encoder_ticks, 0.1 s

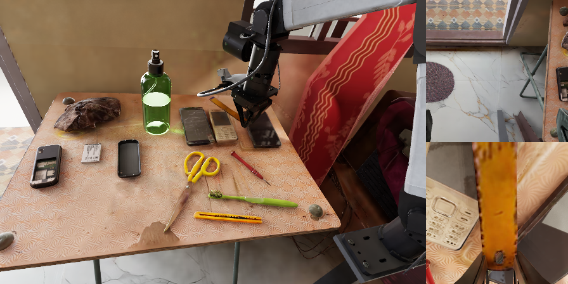R joints 28 119 91 -63 0 -1, 341 -218 48, -2 -1 -100, 49 -87 0, 22. L joints 14 77 98 -84 6 11, 272 446 309, 46 0 -89, 2 -100 1, 98. Camera -84 33 402, 68 -27 -68, -24 -96 14
2368,3402,3079,1332,2050,2038,22,2202,2922,3159,1092,2120,2169,98

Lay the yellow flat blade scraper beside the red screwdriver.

2375,3279,3022,1272,2050,2038,0,2202,2922,3159,1092,2120,2169,98
